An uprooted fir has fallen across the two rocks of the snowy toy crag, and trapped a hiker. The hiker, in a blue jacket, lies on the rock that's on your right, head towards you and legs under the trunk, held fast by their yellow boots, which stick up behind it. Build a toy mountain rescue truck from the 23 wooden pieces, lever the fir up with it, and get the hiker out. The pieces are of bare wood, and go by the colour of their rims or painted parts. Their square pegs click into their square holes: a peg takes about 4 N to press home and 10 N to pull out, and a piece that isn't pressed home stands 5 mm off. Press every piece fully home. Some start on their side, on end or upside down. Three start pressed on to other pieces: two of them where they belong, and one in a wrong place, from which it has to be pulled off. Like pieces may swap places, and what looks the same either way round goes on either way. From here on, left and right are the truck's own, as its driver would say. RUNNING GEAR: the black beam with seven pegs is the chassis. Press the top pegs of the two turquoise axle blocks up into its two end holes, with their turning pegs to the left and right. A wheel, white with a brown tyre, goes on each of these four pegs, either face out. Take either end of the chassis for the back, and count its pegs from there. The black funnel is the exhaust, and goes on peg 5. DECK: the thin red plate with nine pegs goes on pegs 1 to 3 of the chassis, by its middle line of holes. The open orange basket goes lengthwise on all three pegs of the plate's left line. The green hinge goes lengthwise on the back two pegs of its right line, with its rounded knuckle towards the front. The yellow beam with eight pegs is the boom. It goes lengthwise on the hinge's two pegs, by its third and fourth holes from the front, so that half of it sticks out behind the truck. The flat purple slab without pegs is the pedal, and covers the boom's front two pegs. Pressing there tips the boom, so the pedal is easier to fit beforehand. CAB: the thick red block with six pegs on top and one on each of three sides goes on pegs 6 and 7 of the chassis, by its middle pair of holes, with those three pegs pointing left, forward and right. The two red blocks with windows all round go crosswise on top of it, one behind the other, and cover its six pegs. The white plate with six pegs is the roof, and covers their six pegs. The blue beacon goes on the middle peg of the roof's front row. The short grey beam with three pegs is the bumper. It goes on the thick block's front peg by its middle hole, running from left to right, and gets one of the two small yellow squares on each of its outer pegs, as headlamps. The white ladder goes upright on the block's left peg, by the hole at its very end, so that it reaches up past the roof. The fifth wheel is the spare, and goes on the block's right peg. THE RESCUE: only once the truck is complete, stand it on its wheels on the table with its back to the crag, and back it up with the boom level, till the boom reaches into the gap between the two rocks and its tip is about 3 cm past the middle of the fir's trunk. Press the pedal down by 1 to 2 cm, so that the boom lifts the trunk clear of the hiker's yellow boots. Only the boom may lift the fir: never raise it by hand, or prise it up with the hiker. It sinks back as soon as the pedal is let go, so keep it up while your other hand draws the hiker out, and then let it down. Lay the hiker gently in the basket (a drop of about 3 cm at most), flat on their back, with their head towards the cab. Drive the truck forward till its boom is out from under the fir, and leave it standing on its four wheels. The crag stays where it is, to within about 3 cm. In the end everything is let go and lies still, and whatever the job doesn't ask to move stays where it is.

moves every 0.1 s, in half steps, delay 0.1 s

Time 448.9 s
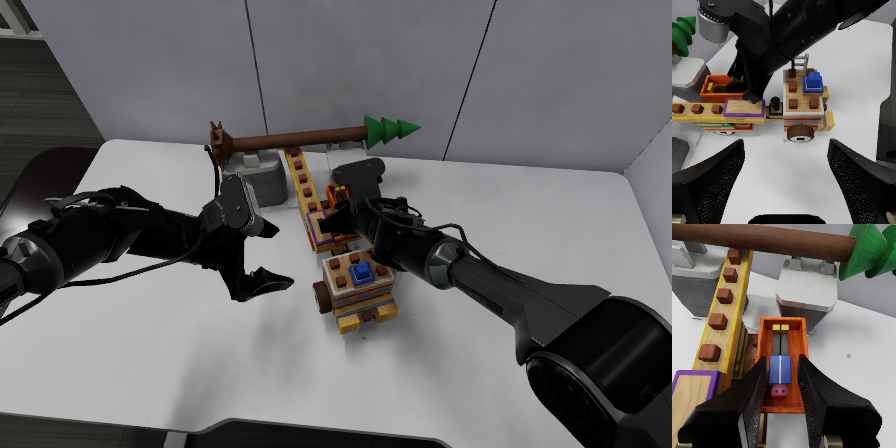C555 R504645357476565572595500531028 L479628322569569522529501404082

R528416479500504500500
R528422481
R549440490498508498500
R568454498496512498500
R583458502494516499500
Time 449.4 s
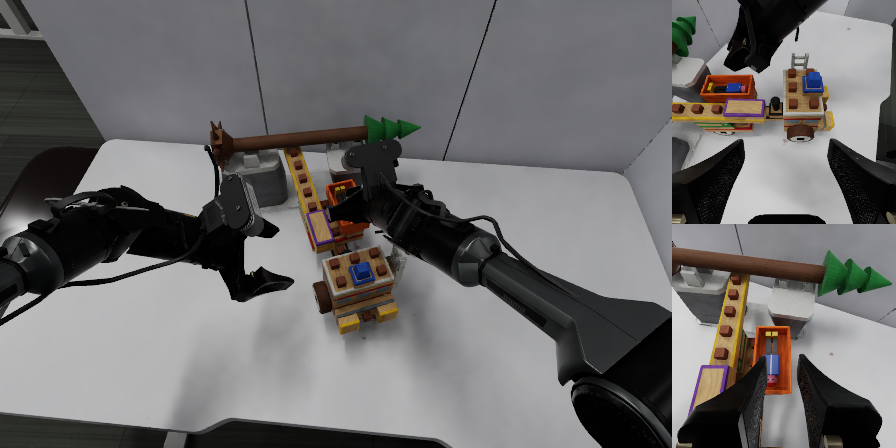C555 R511632355479565573596500528028 L479628322569569522529501404082

R589464500494516499500
R588468498492514499500
R586470496492514499500
R558480493494508501500
R554484483492506501533
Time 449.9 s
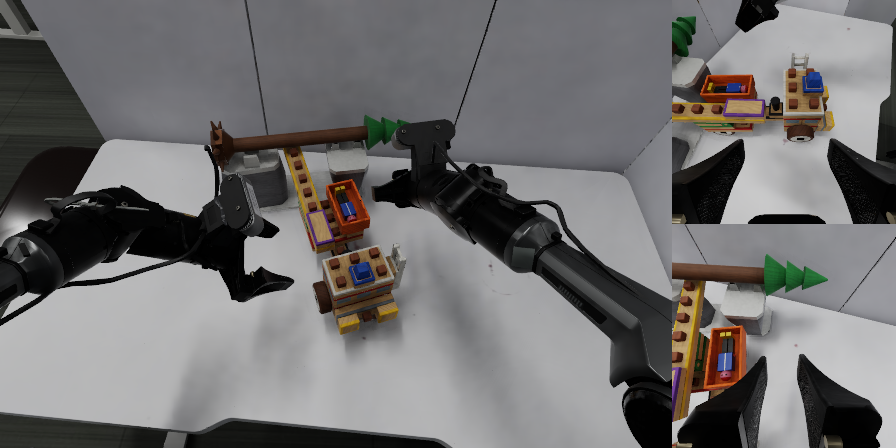C555 R527627356487569571598501518028 L479628322569569522529501404082

R561486475490506501533
R575484469486506502519
R575486455484504504500 L506502499498500502500
R568490444483500506500 L512504497497502506500
R561494436481498508500 L516506496495502509500
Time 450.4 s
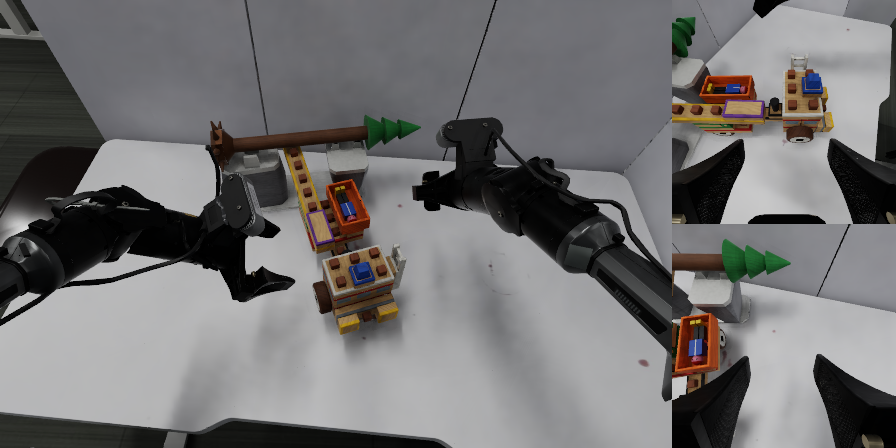C555 R542625351490574566599502513060 L480628322569569521529501404082

R546494426481492512500 L520512496493502513500
R533494418482486514500 L522516495492500515500
R522494413482484516500 L524518495492500515500
R508488410486478522500 L532520496492498519500
R496482416493478525500 L536520500494498519500
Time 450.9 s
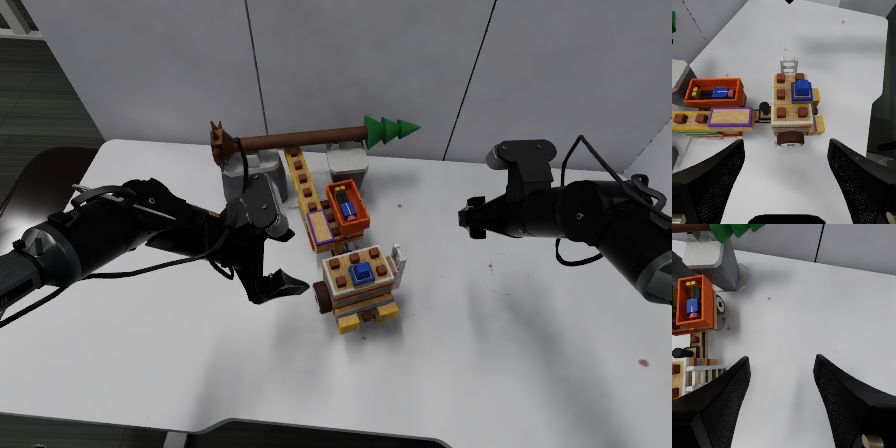C555 R553625334479582553597514518060 L486628319564575516526499403082

R487480425497478525500 L536520502496496519500
R484482452500484516500 L523518505500496514500
R484482466502486514500 L521526510499496510500
R485482472503488512500 L520530514501496508500
R487480473505490511500 L520532514501496506500
